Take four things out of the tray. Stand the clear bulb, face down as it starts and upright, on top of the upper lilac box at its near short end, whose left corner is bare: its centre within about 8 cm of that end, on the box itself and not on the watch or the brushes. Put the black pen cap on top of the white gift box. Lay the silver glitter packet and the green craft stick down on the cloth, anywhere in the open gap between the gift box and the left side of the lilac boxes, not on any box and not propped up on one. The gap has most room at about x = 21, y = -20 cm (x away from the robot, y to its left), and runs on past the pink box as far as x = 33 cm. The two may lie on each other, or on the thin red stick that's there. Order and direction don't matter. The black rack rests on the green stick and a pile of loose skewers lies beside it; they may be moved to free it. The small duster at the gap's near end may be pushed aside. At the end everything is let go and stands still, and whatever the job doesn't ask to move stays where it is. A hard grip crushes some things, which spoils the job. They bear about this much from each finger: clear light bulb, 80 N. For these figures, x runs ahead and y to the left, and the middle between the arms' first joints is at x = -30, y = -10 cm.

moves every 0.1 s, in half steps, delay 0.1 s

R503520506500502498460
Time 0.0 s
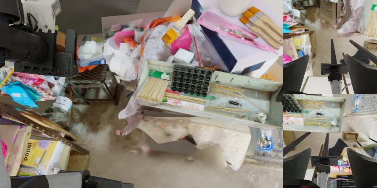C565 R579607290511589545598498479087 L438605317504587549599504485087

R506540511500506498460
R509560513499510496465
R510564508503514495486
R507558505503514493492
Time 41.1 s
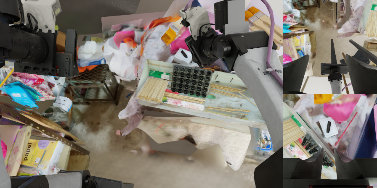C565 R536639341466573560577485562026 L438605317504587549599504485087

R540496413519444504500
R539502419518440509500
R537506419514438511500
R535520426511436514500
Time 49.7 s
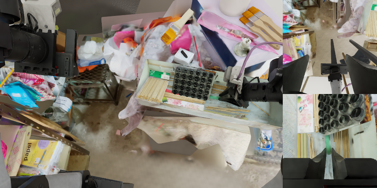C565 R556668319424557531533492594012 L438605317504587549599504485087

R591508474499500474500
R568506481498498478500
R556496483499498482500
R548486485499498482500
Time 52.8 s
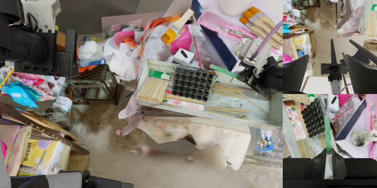C565 R557629320447557563556469577012 L438605317504587549599504485087

R459516530474566505500
R473528538478568500500
R482530544479570496500
R492534551482570493500
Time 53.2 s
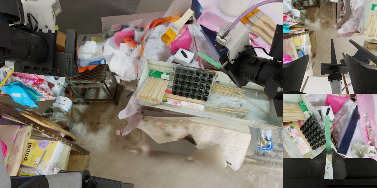C565 R547626326461559571573472563012 L438605317504587549599504485087

R498534562486570491500
R500532575490570490500
R501528579493570487500
R504540583496562489500
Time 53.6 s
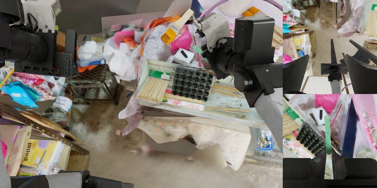C565 R542630334483565574586473543012 L438605317504587549599504485087

R506550584498554488500
R509556576498544490500
R510564571498532492500
R512564563499524494500
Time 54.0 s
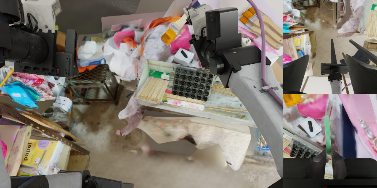C565 R542637345501567575592470526012 L438605317504587549599504485087

R511560555499516494500
R511556547499514496500
R510548539499510496500
R508544531499510496500
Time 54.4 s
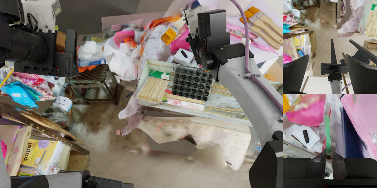C565 R542644352505567574593469522012 L438605317504587549599504485087

R509540527499510496500
R510538522499510496500
R512540520499510496500
R514542518497510494500
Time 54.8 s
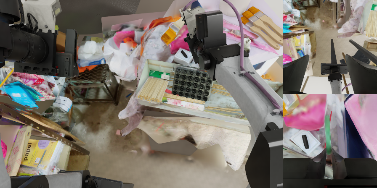C565 R541647355504565576593469521012 L438605317504587549599504485087

R515548513495510495500
R517552513493510495500
R516548511495510495500
R516544509495510495500
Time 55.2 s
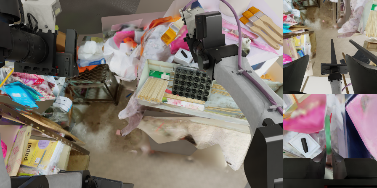C565 R541648357505565576593469521012 L438605317504587549599504485087

R513540506495510495500
R515540503493510495500
R515542503493510495500
R515540503493510495500
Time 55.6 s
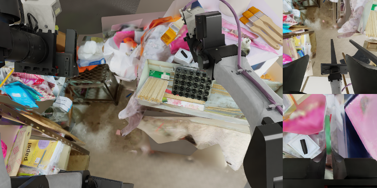C565 R541649357505565576593469521012 L438605317504587549599504485087

R513534502493508495500
R510518500497506496500
R506504501
hold
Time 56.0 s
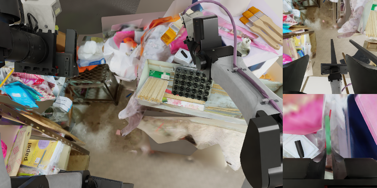C565 R543654357509567574593467519012 L438605317504587549599504485087

hold
hold
hold
hold
R500502498500500500514
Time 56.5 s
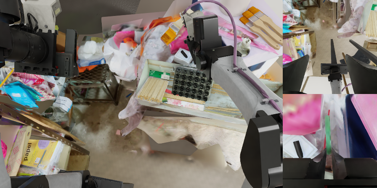C565 R543653357510566574593467518012 L438605317504587549599504485087

R498500498500498500508
R491480494
R486460489
R479424467
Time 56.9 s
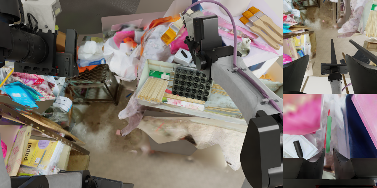C565 R544655356510569572593467519020 L438605317504587549599504485087

R476380458509498502500
R481366443511488504500
R482366440513478506500
R487394452509476506500
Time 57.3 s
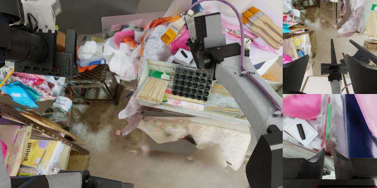C565 R544643347510570570592467520020 L438605317504587549599504485087

R490436447501464506500
R493470442493454503500
R500484435489446504500
R498480435491442504500
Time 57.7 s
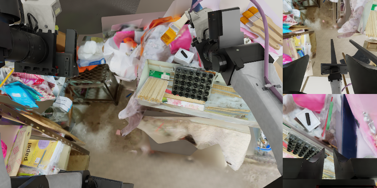C565 R545638340500573568590470532020 L438605317504587549599504485087

R494478438493440505500
R494478440493438505500
R497482442491436506500
R499482443493436505500
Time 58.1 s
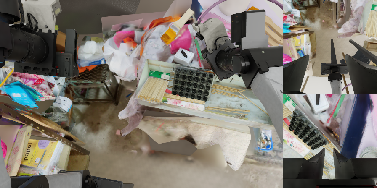C565 R548639330484580558581477554020 L438605317504587549599504485087

R501474453497436505500
R503466461501436506500
R506464470503438506500
R510472476503438506500
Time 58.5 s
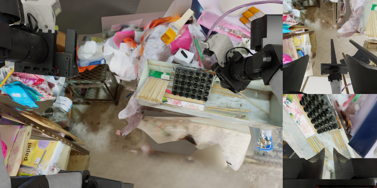C565 R553640318468587539563489577020 L438605317504587549599504485087

R512484477499438504500
R516492479499438504500
R519496482501438504500
R521500482501440504500
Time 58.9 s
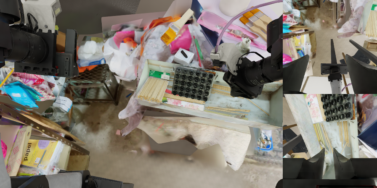C565 R557641311460589522545498589020 L438605317504587549599504485087

R522514479499440504500
R525524481499442504500
R521542484501448504500
R520550488502454502500
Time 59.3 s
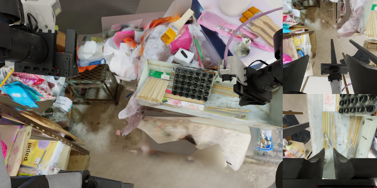C565 R562646306456590504521507597020 L438605317504587549599504485087

R515556483498460502500
R509546484496470503500
R506542487496476503500
R502536489498482502500
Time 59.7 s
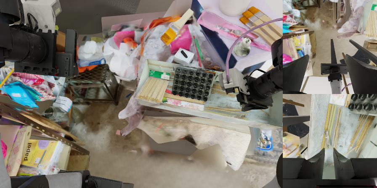C565 R565654303456590495505509600020 L438605317504587549599504485087

R500536490498484502500
R500532488496488503500
R500528488496490503500
R498524490496490503500
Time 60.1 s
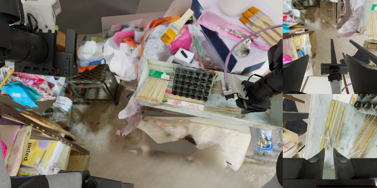C565 R566659302457590491499509600020 L438605317504587549599504485087

R498522490496490503500
R498522490496490503500
R498522490497492505500
R497518493497492505500
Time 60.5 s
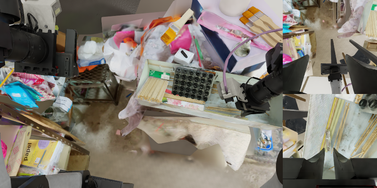C565 R567662302458590489497511599020 L438605317504587549599504485087

R495512493499494504500
R493508495499494504500
R493504493499496504500
R493502495
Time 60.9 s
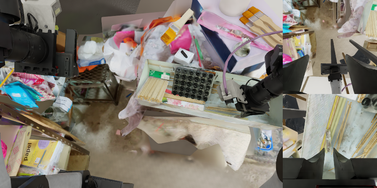C565 R567664301458590488496511599020 L438605317504587549599504485087

R493502495
R493502495
R493502495
R493502495
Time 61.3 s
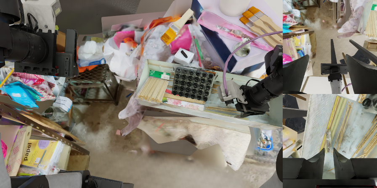C565 R567664301458590488494511599020 L438605317504587549599504485087

R495500497
R496500499
R496498501
hold
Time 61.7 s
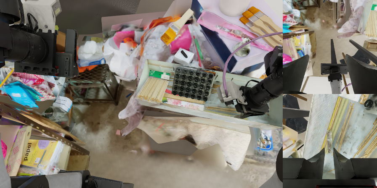C565 R567664301457589487494512599020 L438605317504587549599504485087

hold
hold
hold
hold
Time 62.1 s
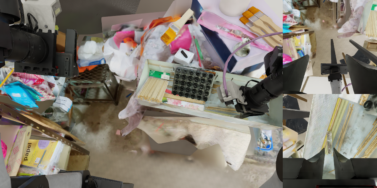C565 R566664301456589487494511599020 L438605317504587549599504485087

R499504496498504502506
R498510490497506507506
R498516490497506507500
R499520494497506505500
R500520500
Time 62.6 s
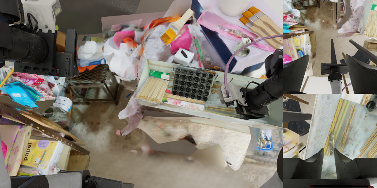C565 R566665299454587486495513599025 L438605317504587549599504485087

R500520502
R503518504
R503514507502502500500
R503510507
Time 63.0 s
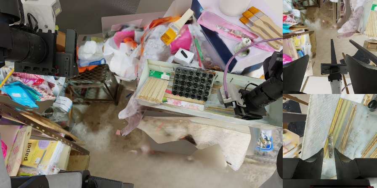C565 R566668299453587486496513599025 L438605317504587549599504485087

R503506506504502499500
R503506504
R502504502
R502502502
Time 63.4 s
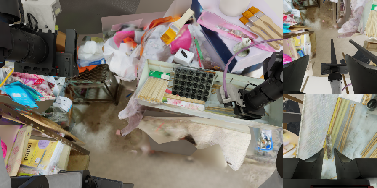C565 R566669300453587487496513599025 L438605317504587549599504485087

R503500504
R502500502502502500482
R502498502502502500482
R502498500500500500490
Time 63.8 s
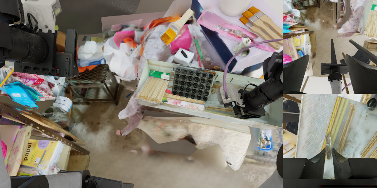C565 R566669300452587488496512599014 L438605317504587549599504485087

hold
hold
hold
R505482515506500497504
R510464529511500494500
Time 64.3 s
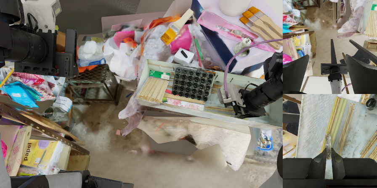C565 R566669300452587488497512599010 L438605317504587549599504485087

R501426538515508495490
R492394542518516499490
R473386528513528504504
R458384514510538508500
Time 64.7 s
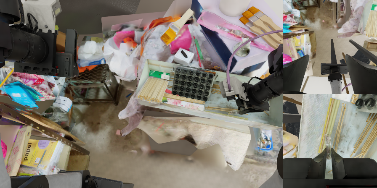C565 R566661303452588492501510600010 L438605317504587549599504485087

R449398510510544510500
R446412517512548512490
R447420522516550511491
R447428522514550511504
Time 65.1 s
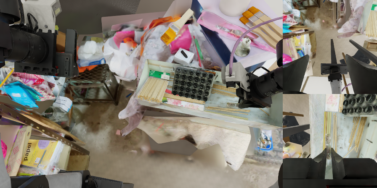C565 R562649305450586507522505597010 L438605317504587549599504485087

R445434521514550511500
R448438524515550513500
R450438526517550513490
R452436528517552515491
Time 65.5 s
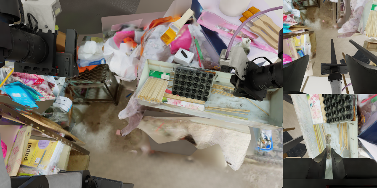C565 R557640312453583531544492589010 L438605317504587549599504485087

R454436527517548515504
R460440524515548513500
R473460509506536509500
R485478495499524506500
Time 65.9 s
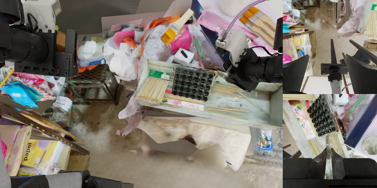C565 R551631319458575551563484576010 L438605317504587549599504485087

R494488491498514502490
R497488494500508500504
R495484495
R495482497
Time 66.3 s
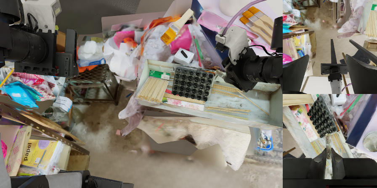C565 R551631319460575552569488571010 L438605317504587549599504485087

R495484497506500499490
R496486499
R498494500502500500504
hold
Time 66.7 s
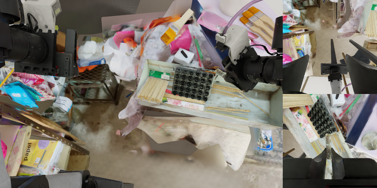C565 R550629318461574554569486570010 L438605317504587549599504485087

hold
hold
R492506520496508491500
R485508538492516481500
R481512559491526473500
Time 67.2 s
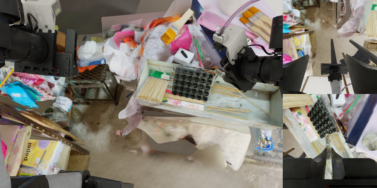C565 R547629319464577553569484570010 L438605317504587549599504485087

R488514576490536467500
R493518581489542463500
R498518582488546462500
R504530581489542465500
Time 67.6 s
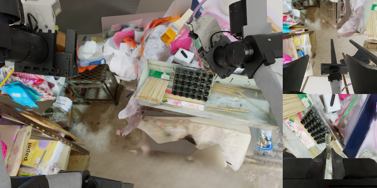C565 R542632329481583552574477563010 L438605317504587549599504485087

R510540584494538469500
R511544577495532473500
R516552570496524480500
R517556564500516488500
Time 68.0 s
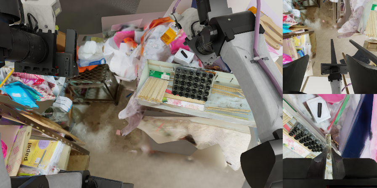C565 R541639341501588548579470553010 L438605317504587549599504485087

R518552560502512491500
R516546552501508496500
R514528538501506496500
R512526530
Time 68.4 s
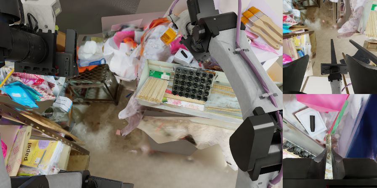C565 R541647348506588547580467551010 L438605317504587549599504485087

R514524530
R514530528
R514536522
R518538519
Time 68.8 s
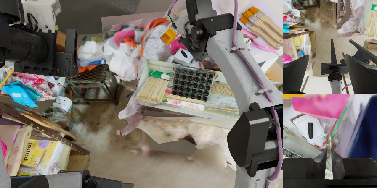C565 R540649351506587550580466550010 L438605317504587549599504485087

R519538515495504497500
R519540515495504497500
R521540514495504497500
R521540512495504497500
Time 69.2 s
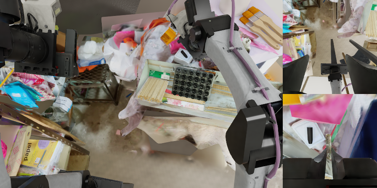C565 R540651353506586550580466549010 L438605317504587549599504485087

R522538508493504497500
R521536504493502495500
R521534502493502495500
R521532502493502495500
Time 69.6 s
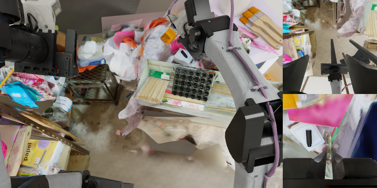C565 R540652354506586551580466549010 L438605317504587549599504485087

R521532502493502495500
R521532502493502495500
R518528500493502497500
R512518500
R506506499
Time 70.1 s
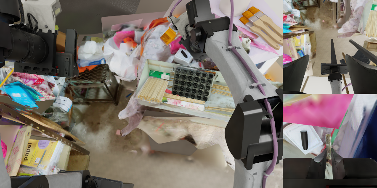C565 R542655354507587549581466549010 L438605317504587549599504485087

hold
hold
hold
hold
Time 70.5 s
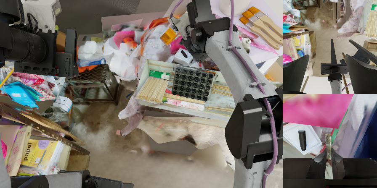C565 R543656354508587548580466549010 L438605317504587549599504485087

R500500500500500500514
R500498500500500500510
R493478495500500500506
R486456492
